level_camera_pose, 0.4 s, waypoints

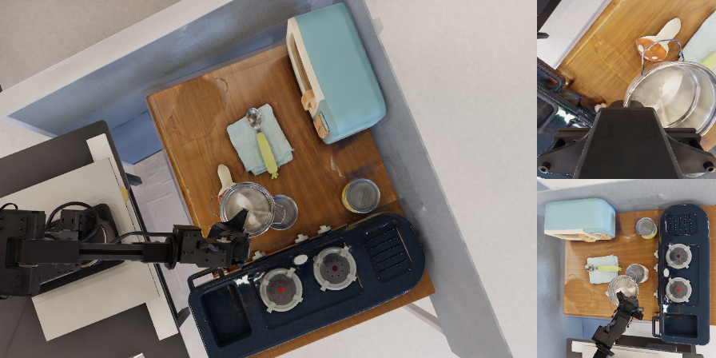R -51 878 -28, 6 99 14, 42 -15 89, 8. Camera 1008, 1 100 8, 100 -1 0
R487720243506599514542485589008

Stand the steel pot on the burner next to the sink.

R496725214511599511571485569000
